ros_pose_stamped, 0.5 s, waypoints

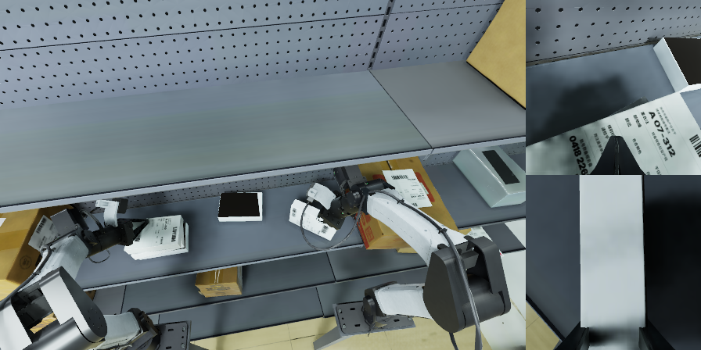R 274 -213 103, 27 33 -90, 80 -61 1, 26. L 304 341 123, 64 -54 -54, -38 -84 39, 0. Camera -96 -7 807, 62 -4 -78, -10 -99 -2
right_pose: {position: {x: 0.2737, y: -0.2133, z: 0.1027}, orientation: {x: -0.873, y: -0.435, z: -0.201, w: 0.092}}
right_gripper: {position: 0.0261}
left_pose: {position: {x: 0.3036, y: 0.3405, z: 0.1229}, orientation: {x: 0.873, y: -0.095, z: 0.397, w: 0.267}}
left_gripper: {position: 0.0000}

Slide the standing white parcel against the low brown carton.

right_pose: {position: {x: 0.2907, y: -0.2408, z: 0.1111}, orientation: {x: -0.913, y: -0.331, z: -0.239, w: 0.025}}
right_gripper: {position: 0.0000}
left_pose: {position: {x: 0.2994, y: 0.3991, z: 0.1320}, orientation: {x: 0.848, y: -0.147, z: 0.439, w: 0.256}}
